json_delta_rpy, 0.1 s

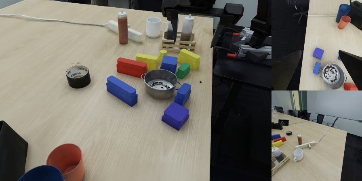R 537 111 249, 49 46 -74, 69 -73 0, 86. Camera 869 414 458, -36 -66 -66, -88 48 0

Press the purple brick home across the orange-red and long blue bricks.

{"arm": {"position": {"x": 1.5, "y": 1.0, "z": -6.9}, "rotation": {"roll": -0.2, "pitch": 0.3, "yaw": 0.6}}}
